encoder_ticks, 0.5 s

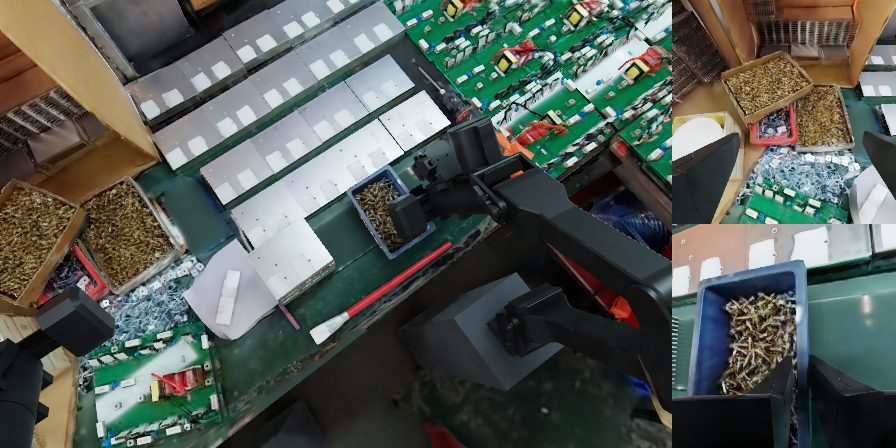R joints -9 71 31 -22 -20 0, 272 -241 45, 48 28 -83, 2 -95 -31, 9. L joints 1 71 73 -44 0 0, 355 267 272, 75 2 -66, 2 -100 -1, 86. Camera 145 -3 747, 22 -15 -96, -56 -83 0
1949,2859,2401,1794,1817,2048,9,2058,2851,2880,1548,2043,2051,86

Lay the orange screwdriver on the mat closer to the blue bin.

1955,2844,2432,1742,1827,2050,33,2058,2851,2880,1548,2043,2051,86
